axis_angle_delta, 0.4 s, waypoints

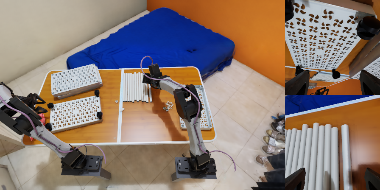R 550 -58 80, 65 26 -71, 6 -95 -30, 69. L 277 555 150, 25 -43 -87, 87 49 1, 61. Camera -137 -37 947, 53 2 -85, 2 -100 -1

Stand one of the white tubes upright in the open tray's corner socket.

right position: -0.1 0.0 -0.4; rotation: -0.29 0.95 -0.08 0.8; gripper: 6.9
left position: 0.0 0.0 0.0; rotation: -0.93 0.36 0.03 0.1; gripper: 6.1
